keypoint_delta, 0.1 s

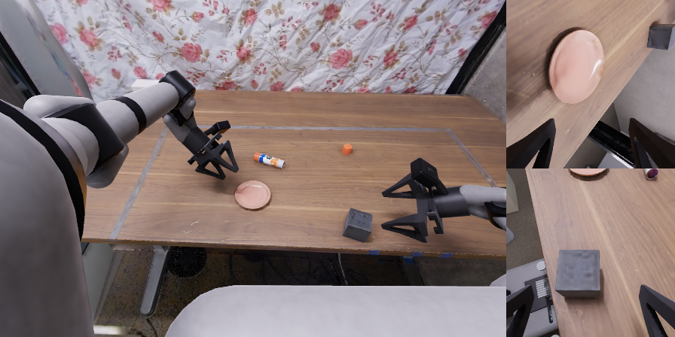R 298 460 319, -74 61 28, 36 0 93, 89. L -66 472 443, 68 66 -32, 60 -75 -29, 61. Base. Camera 561, 0 72 69, 100 0 0

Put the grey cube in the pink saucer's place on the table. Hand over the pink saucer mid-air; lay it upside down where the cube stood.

R500500500500500500500500500 L500500500497503501503497499 B510501500
